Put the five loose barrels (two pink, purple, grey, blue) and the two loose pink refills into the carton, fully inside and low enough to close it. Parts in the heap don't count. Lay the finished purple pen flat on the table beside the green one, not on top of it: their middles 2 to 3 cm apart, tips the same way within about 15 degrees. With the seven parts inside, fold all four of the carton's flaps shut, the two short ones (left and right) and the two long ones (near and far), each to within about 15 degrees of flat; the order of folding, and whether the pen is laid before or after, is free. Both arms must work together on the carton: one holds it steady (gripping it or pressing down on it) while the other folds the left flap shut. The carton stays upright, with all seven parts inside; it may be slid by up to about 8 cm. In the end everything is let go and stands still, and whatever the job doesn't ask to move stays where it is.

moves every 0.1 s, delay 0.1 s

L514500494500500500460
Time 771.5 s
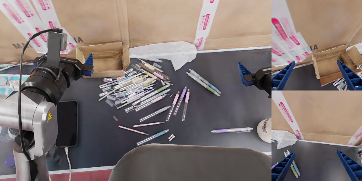C573 R592661323483558580597497522101e595650210 L456662329514557581599500483101e440659221

L528500488500500500460
L547502479498504501460e504501495
L556503473496507504460e498500502
L555508469490518512460
L552510468485527516475
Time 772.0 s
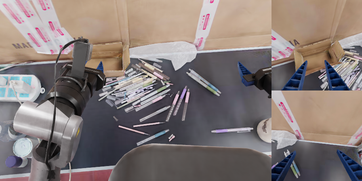C573 R592661323483558580597497522101e595650210 L475664320517562577597503477033e440655224

L538514466483530522491e401381629
L531522460481532527500e458387613
L523525460481532528500e505413585
L528521464483531524500e535444561
L533521466484530520500
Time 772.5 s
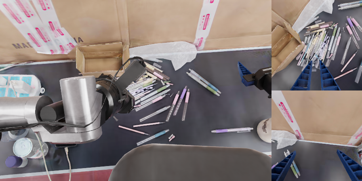C573 R592661323483558580597497522101e595650210 L496673301524588541569514429016e418621266

L535523465484529518500
L532530467483528518500e562486527
L528535471484527518500e566490519
L520531480489519513500
L514525486493511508500
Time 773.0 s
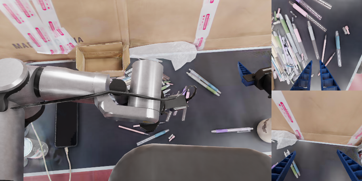C573 R592661323483558580597497522101e595650210 L511688284504600504521503402016e444612281

L506514494497504504500
L503504497e506494502
L501500500e501492503
L499500502
hold
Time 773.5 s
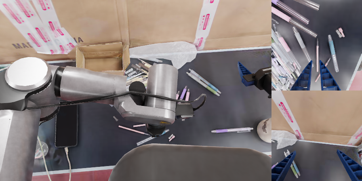C573 R592661323483558580597497522101e595650210 L514693281500600500515500401016e453613282

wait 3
L500502499500501500500
L501504498
L502505497500502500500
L503505496e506484505
L502506497e506480506
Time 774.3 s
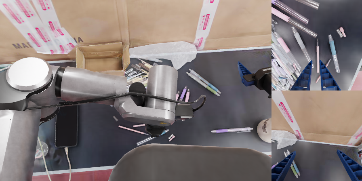C573 R592661323483558580597497522101e595650210 L515694280500600500513500401016e453612282

L498505503
L499506501
L500506500e504490502
L501506498e505487503
L500504501
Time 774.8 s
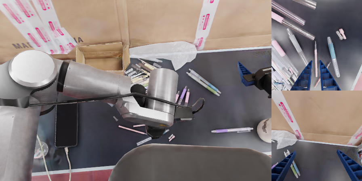C573 R592661323483558580597497522101e595650210 L515697280500600500513500401016e455607284

L500504500
L501505499
L501506499e504494501
L501506498e505493501
L500500500
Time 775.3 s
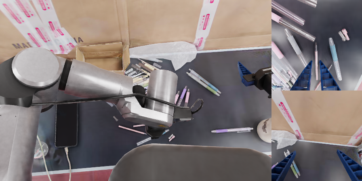C573 R592661323483558580597497522101e595650210 L515700280500600500513500401016e457605284

hold
hold
hold
L500500500500500500483
L500500500500500500483
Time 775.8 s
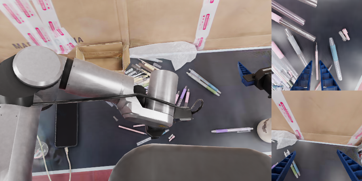C573 R592661323483558580597497522101e595650210 L515699281499600500513500401011e457603284

L500500500500500500495
hold
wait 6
L497487505
L493473510502501500497
L484459524506501500497
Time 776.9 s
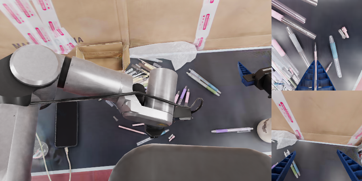C573 R592661323483558580597497522101e595650210 L513696282499600500513500401003e455601284

L477453532508502500497
L469460544509502500497
L464470549509502500497e468468496
L459481553508501501497e468476494
L458486554509502501497
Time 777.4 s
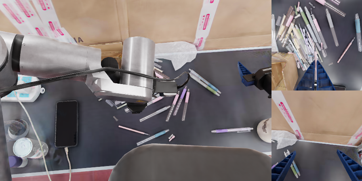C573 R592661323483558580597497522101e595650210 L499678301499599514509514401003e441587284

L458490554509501501497
L458491553508501501497
L460504551507501501497
L462518549507500501497
L474538530503499501497
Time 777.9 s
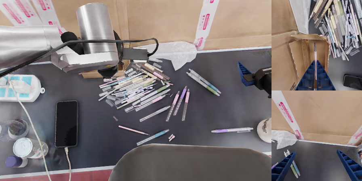C573 R592661323483558580597497522101e595650210 L480675329499596529504529404003e429584281

L487549514
L497544502e505532502
L498531500e502526500
L501515500
L502506499
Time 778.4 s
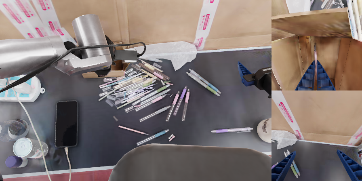C573 R592661323483558580597497522101e595650210 L474693336497595531505531405003e430595281

L501501500500500499514
L501501499500501499507
hold
hold
hold
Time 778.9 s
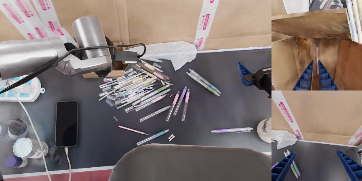C573 R592661323483558580597497522101e595650210 L474693336498595531505531405011e429596281

hold
L500484498
L500469497
L507453486499501500500
L513447473497503500500
L523465456495507500505
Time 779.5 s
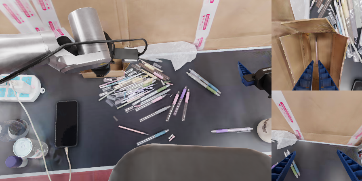C573 R592661323483558580597497522101e595650210 L475681330498596528504528404011e427590280

L528486445493509501505
L531502436491510501500
L533505437491510501500e516505506
L531510436490510501500
L531513436490510501500
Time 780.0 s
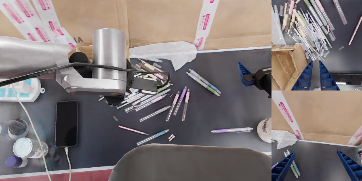C573 R592661323483558580597497522101e595650210 L490676301500599515489515402015e431586282

L527523441491509501500
L524531447491509501500
L516531461493506501500e525515504
L511525474496503500500e520509503
L504513490
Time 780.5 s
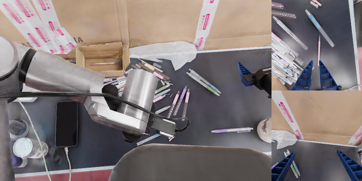C573 R592661323483558580597497522101e595650210 L502688276500600501476501403015e443594285

L501504497
hold
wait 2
L499510500500502501500
L498520500500504501500
L498522498
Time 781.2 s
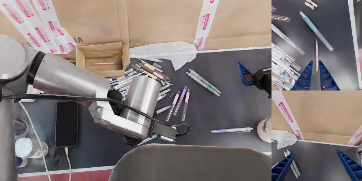C573 R592661323483558580597497522101e595650210 L502693275500600501473501404015e446595285

L499518498
L500512499
L499508499
L500504499
L500502499
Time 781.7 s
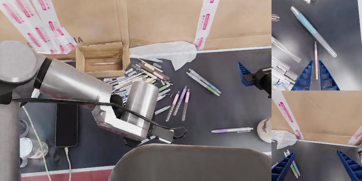C573 R592661323483558580597497522101e595650210 L502699275499600500472500404015e447600285

L500501499500500500485
L500501499500500500485
L500501500500500500495
hold
hold
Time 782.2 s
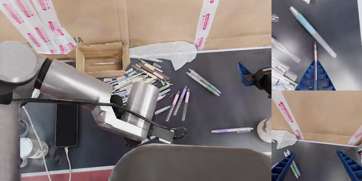C573 R592661323483558580597497522101e595650210 L502699275499600500472500404004e446599285

hold
L497488506501499500497
L495475511502498500497
L490459526506495499497
L485452536508493498497
L479458549509491498497
L476468556509491499497
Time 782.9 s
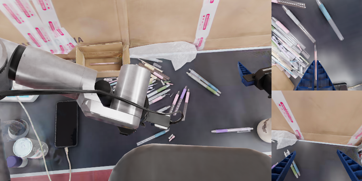C573 R592661323483558580597497522101e595650210 L497684286500600508480508402004e439589284

L473479560509490499497
L472484561509490499497
L471487562509490499497
L471488562509491499497
L473503558508491499497
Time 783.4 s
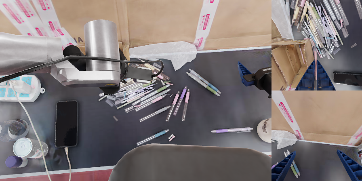C573 R592661323483558580597497522101e595650210 L483675316499597523495523403004e429583280

L475518555507491499497
L483537533503495500497
L492548515
L498542503e505531502
L498529501e503525500
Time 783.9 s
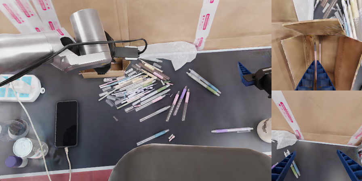C573 R592661323483558580597497522101e595650210 L474688335498595531504531405004e429591281

L501513500
L501504499
L502499500500500499514
L501499500500500499507
hold
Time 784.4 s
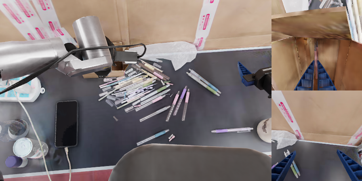C573 R592661323483558580597497522101e595650210 L474693335498595531504531405009e430597281

hold
hold
hold
hold
R487504491498492495460 L500485499
R475508483495485491460 L501469497
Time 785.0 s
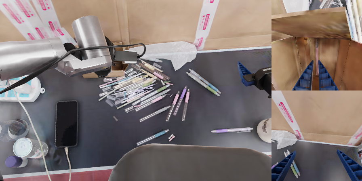C573 R591661322482558579597496524095e596649210 L474693335498595530505530405011e429596281

R459514471492476486460 L494451497499506503500
R450517464490470482460e536474494 L485444493497511505500
R445519461489467480462e541468503 L470454492493521509489
R447521460489467479477 L461468490490530513489
R445519461490466480492 L452481489488532514500
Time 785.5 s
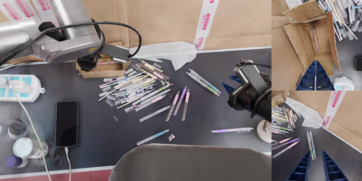C573 R569669306469576557572480567023e608640211 L466672330495597522477521405001e422584278

R444516462490466480500e517477548 L449488489488532514500
R445516463490466480500e515468564 L447491488488531515500
R447516463491466480500 L448491488488531515500
R447516463491466480500 L449491488488531514500
R448516464491465479500e463449599 L448491487487532515500
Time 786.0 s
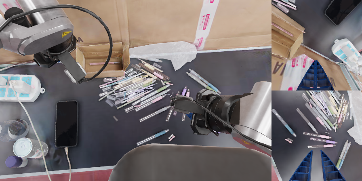C573 R541679285474594522515481597019e611628238 L440666324478597508425488435000e415578272

R453519468492465479500e441454591 L448491487488532515500
R452522469492465479500e419466577 L449491488488532515500e488484486
R464520479495475485500 L457492490490526512500e491484487
R475516487498486491500 L466492493493520510500
R488510493499494496500 L483496496496510505500
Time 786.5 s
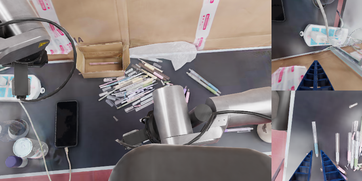C573 R520689270498600501463499593019e586613272 L416663317458591506409459488000e409573266

R495503497e491494505 L495499498
Re498492504
hold
hold
hold
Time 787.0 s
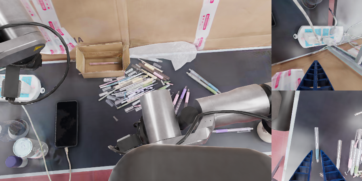C573 R518691268500600500459500591019e580612274 L414662316456590506410457494000e408572265

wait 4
R500510501
R500519502
R501521500e497497502
R499518497e494492505
R500512501
R499508500
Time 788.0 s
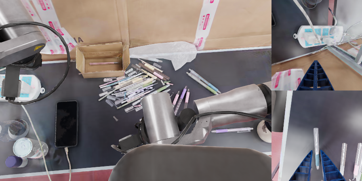C573 R518698269500600500460500592019e580612275 L414662317456590506410456494000e408572265

R498504499e495493504
R498502498e496493504
R499501499500500500481
R499501499500500500481
R499501499499499500492e495491504
